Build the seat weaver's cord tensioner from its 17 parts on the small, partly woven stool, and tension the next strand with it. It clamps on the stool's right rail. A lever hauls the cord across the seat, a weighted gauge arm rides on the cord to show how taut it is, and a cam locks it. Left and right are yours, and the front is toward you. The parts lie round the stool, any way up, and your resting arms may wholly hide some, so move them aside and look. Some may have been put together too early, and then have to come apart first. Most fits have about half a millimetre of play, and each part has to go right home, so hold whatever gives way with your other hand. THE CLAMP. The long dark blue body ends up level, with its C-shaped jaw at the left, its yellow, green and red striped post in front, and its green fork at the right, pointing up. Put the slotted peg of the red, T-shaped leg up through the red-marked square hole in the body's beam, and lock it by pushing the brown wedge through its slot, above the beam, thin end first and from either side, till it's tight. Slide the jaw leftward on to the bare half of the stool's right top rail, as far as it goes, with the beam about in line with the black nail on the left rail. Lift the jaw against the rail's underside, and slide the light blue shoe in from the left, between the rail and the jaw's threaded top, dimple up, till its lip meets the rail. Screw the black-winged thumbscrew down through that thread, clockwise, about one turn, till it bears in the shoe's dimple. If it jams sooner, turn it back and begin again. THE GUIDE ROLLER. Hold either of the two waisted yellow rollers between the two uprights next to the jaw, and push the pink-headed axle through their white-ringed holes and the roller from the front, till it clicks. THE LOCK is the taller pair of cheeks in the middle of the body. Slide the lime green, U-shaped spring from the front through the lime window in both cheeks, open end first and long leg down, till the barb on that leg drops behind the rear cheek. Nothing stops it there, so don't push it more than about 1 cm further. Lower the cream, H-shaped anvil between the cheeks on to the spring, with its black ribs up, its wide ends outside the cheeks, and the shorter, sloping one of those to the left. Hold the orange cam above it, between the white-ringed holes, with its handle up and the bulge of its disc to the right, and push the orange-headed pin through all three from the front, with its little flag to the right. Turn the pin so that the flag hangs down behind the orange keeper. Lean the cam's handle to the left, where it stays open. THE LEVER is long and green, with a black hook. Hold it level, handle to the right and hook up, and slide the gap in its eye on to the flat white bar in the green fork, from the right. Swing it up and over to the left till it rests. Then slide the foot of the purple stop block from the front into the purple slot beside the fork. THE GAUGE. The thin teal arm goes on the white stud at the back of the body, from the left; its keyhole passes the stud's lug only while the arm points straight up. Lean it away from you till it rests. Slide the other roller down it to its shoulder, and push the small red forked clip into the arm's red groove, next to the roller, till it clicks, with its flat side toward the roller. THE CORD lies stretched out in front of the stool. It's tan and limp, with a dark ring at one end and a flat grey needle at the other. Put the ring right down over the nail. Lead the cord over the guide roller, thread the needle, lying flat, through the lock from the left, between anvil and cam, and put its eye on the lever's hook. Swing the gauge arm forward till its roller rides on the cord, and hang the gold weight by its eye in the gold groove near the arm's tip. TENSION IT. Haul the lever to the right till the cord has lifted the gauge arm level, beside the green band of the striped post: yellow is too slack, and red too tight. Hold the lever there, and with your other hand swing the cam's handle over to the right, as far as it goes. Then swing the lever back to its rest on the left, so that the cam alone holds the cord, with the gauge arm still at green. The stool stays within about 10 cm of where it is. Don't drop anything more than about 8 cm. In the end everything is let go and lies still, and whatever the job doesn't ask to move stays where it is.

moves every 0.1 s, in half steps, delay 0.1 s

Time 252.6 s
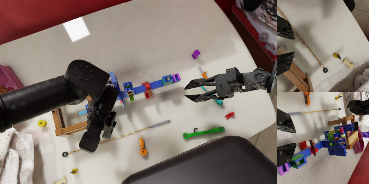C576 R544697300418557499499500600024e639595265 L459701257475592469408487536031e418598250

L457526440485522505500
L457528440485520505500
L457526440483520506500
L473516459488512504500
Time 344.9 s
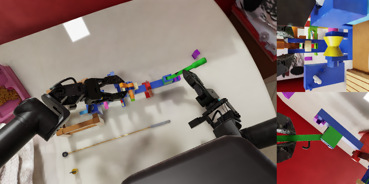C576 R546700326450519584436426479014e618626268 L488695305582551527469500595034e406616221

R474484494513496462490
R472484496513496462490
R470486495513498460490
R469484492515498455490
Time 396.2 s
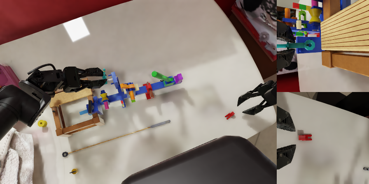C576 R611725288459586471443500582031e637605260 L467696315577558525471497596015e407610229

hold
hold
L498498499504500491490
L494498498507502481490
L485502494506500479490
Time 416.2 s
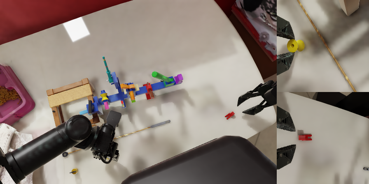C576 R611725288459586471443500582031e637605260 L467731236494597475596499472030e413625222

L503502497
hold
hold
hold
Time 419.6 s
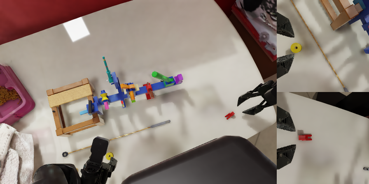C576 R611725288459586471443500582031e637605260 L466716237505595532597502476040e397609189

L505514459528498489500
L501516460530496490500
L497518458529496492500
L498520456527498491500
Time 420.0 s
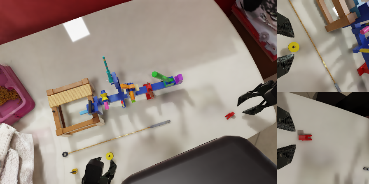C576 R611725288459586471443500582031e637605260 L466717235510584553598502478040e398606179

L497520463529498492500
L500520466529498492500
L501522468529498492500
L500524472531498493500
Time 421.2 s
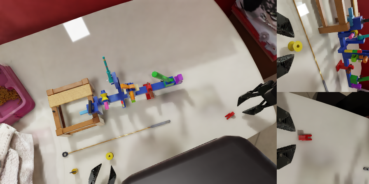C576 R611725288459586471443500582031e637605260 L466725230516551585598500482040e411627177

L503500497
L504498500
L504498500
hold
hold
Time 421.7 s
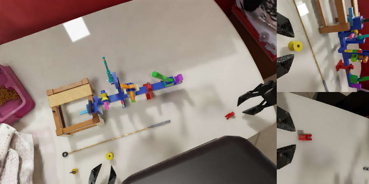C576 R611725288459586471443500582031e637605260 L466725230516550585598500482040e412628177

hold
L502522511
L504542523502500501500
L506540530
L507532526
L505522526
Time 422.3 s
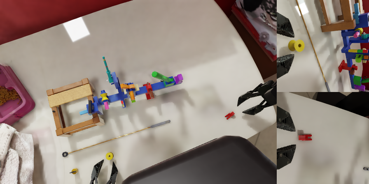C576 R611725288459586471443500582031e637605260 L467732234516550585598500481040e415632179

L504516529
L498508521
L498502510
L497500503500500500460
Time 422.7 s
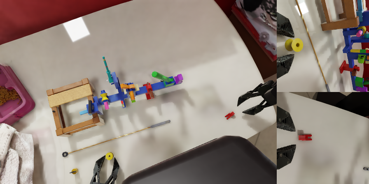C576 R611725288459586471443500582031e637605260 L468734237516550585598500481040e417635180

L499500504500500500460
L499498504502500501470
L497500503502500501474
L497500501500500500475
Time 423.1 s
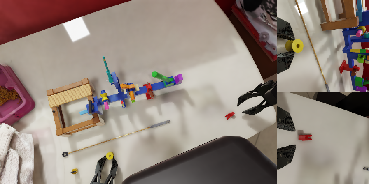C576 R611725288459586471443500582031e637605260 L468734237516550585598500481026e417635180

L500500500500500500475
L500480500
L498460499
L497450501500500500476
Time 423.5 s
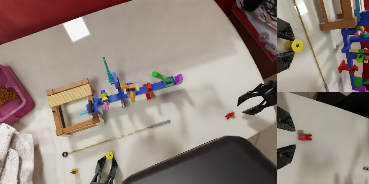C576 R611725288459586471443500582031e637605260 L468732237516550585598500481021e416633180

L499450502498500499483
L499468502
L499486502
L500500500
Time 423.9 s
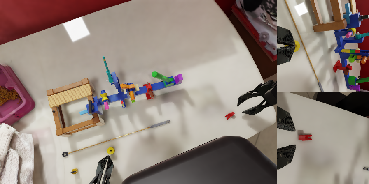C576 R611725288459586471443500582031e637605260 L468725238516550585598500481000e410627180

L500500500
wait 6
L500498500
hold
hold
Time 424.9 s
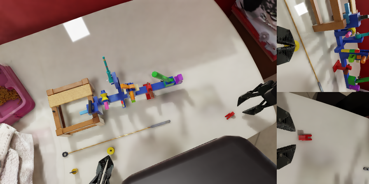C576 R611725288459586471443500582031e637605260 L468724238516550585598500481000e410627180

hold
L500498500
hold
hold
hold
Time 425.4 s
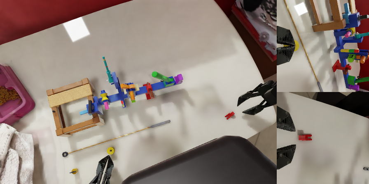C576 R611725288459586471443500582031e637605260 L468724238516550585598500481000e410627179

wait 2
L499500487501500498539
L497502475501500498539
L497506469500500500532
L499504474500500500514
L502502479498500499505
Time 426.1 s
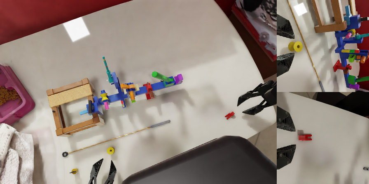C576 R611725288459586471443500582031e637605260 L466724234516549585598500481037e411627178

L501502481
L500502483
L498504482
L498502482
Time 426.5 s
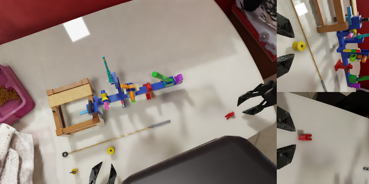C576 R611725288459586471443500582031e637605260 L466725231516550585598500481038e411627177

L502502488
L502502494
hold
L503500497
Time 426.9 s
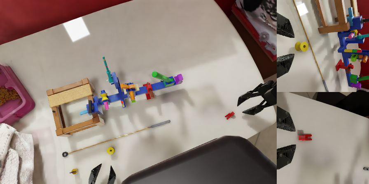C576 R611725288459586471443500582031e637605260 L466725230516550585598500481038e411627177

L505500498
L505500498
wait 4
L504512519509500499500
L507526537519500496500
L507534543519498496500
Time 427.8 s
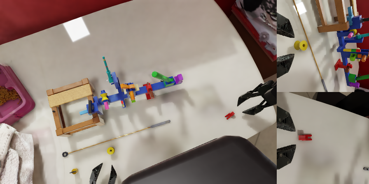C576 R611725288459586471443500582031e637605260 L467727233517544588598499481038e415632178

L506534539515500499500
L505526532508500501500
L502518529504500501500
L503514527
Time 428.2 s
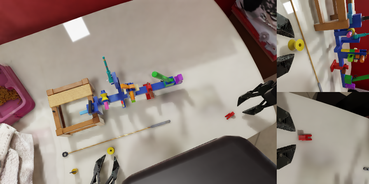C576 R611725288459586471443500582031e637605260 L469732239517538591598500481038e424640180

L503512531
L502510533
L501510530
L499506519
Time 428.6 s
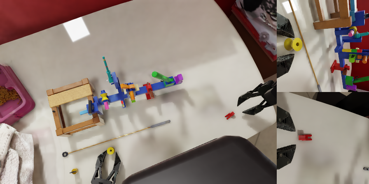C576 R611725288459586471443500582031e637605260 L470735244517538591598499482038e426642182

L498502510
L496500505502500501461
L496500505502500501461
L499500504500500500471
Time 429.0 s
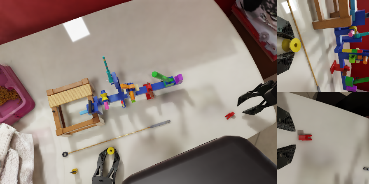C576 R611725288459586471443500582031e637605260 L470735245517537591598500482028e427642183

L499502502500500500475
L497502501499500502475
L496502500499500502475
L497484501
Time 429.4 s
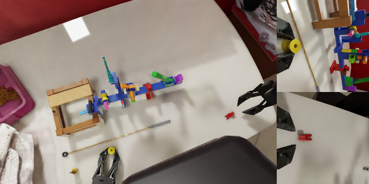C576 R611725288459586471443500582031e637605260 L470735246517537591598500482026e426642183

L497466501
L499452502
L501452503
L501470503
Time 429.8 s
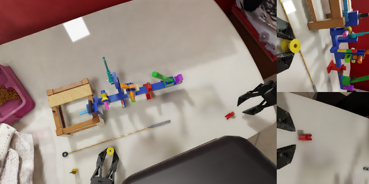C576 R611725288459586471443500582031e637605260 L469727245517538591598500481025e420638182

L501488503
hold
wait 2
R494520493
R488540487
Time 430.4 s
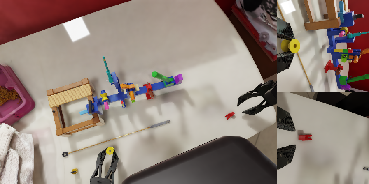C576 R611726288459587471443500582031e637607260 L469726246517538591598500481024e418636182

R482542486
R482534491
R485528494
R486526492
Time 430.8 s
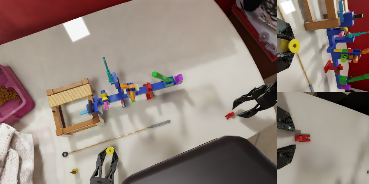C576 R608733285459586471443500582031e635612259 L470726246517537591598500481023e418636182

R493514495
R498504499
R501500503502498501469
R499500502502498501469
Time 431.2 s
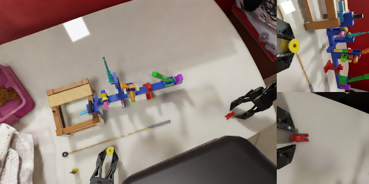C576 R607735284459586471443500582027e634614259 L470726246517537591598500481023e418636182

R499500502500500500478
R500500500500500500488
R500500500500500500488
R500500500500500500488
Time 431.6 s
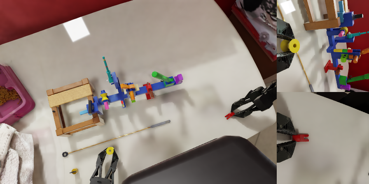C576 R607735284459586471442500582013e634613259 L470726246517537591598500481023e418636182

R500480500
R501460498
R506448496
R508448495
R507468494
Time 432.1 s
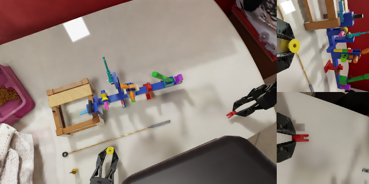C576 R606727285458586472443499582013e637606259 L470726246517537591598500481023e418636182

R506490496
R501500496
hold
hold
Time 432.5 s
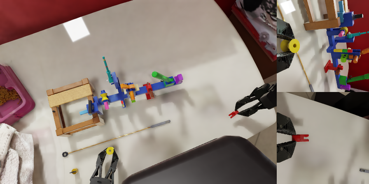C576 R607725285459587471442500582013e640599260 L470726246517537591598500481023e415633182

R481460510497508497490 L500454511497504497490
R462420522493516495490 L498408521495508496490
R442410527492516493490 L494388543496512494490
R429426528490516492490 L497390557496516494490
R411432532491516495490 L493396573496518494490
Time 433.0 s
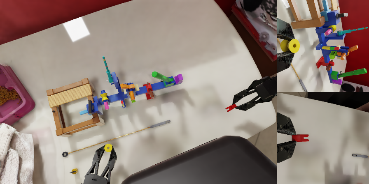C576 R598712290459587472453506588013e641588262 L470710250525541588596496474023e405621182

R405434541494518493490 L493400579494518493490
R415444536495514496490 L495418575496516494490
R426454529496510499490 L494432571498514495490
R433460528497512497490 L494444566498512495490
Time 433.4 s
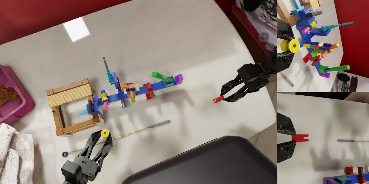C576 R580700296460587472466515593013e641583264 L469693265540545580591489461023e396603181

R450470519500508500490 L495460547501508498490
R449470521499506502490 L496464548499510497490
R446470524497510497490 L498464555495514496490
R428460530498512499490 L493450573497514497490
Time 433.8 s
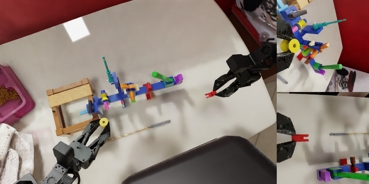C576 R572696299461588472473517595013e641585265 L469687272547546576588485455023e395598181

R447470520499506502490 L494466549499508497490
R449472521497506501490 L495466552501510498490
R443470525497510497490 L497472557495514496490
R425460533500510500490 L494458577498514495490
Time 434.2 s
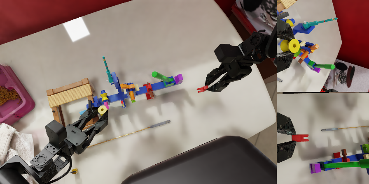C576 R561690304461588472481522596013e638593267 L469680284555547569583480447023e393596184

R446468524501506503490 L496470554499510497490
R446470524499508502490 L496474554499510497490
R443468525497510497490 L498476561495514496490
R425460529498510499490 L494466577497516497490
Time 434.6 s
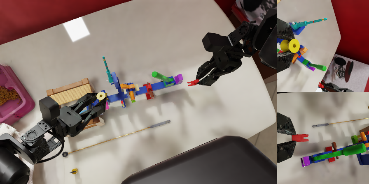C576 R551684308461588473489525596013e633602271 L468675295563548562577475441023e393596191

R445470521499506502490 L494474555499510497490
R446470522500506500490e465516536 L495478556499510497490
R445470526497510497490e452516546 L498482561495516496490
R430460531498510499490 L497472580496516494490
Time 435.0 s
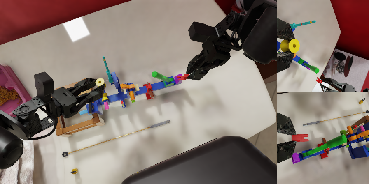C576 R542680311461588473495527596013e626608276 L468672304569548555571471435023e393597199

R449470525500506500490 L495480558497510497490
R448472523500506500490 L495484556497510497490e510496562
R443472525497510497490 L497488563493516495490
R430464526497510497490 L496484578495518496490
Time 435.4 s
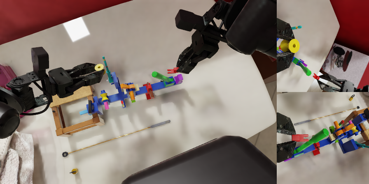C576 R532675315461588474502529596013e616611284 L467668316576547545563466430023e396599212

R449472521500506500490 L495488556497510497490
R449472521500508500490 L497506546497510497490
R445472526497512497490e441484542 L501524543493514495490
R429464528497510497490e426476548 L503532553493514495490
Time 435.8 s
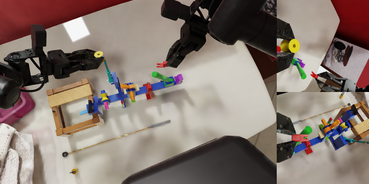C576 R522670319461588474510532594013e605611292 L467668326582546535554462425023e401600226

R452470524499506497490 L501522537497508497490
R450474519498508499490 L501514515
R443478521497512497490 L501512498
R438468534500512496490 L504510495
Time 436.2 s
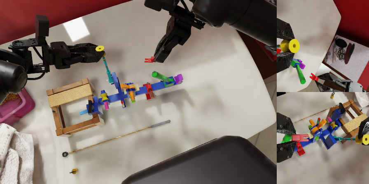C576 R510666322462588473518535592013e593605300 L467672332584545531550460423023e407603236

R452470531501508498490 L504508495
R461488517499506497490 L503506497
R467502509499506497490 L503504499
R468506505499506497490 L503502499
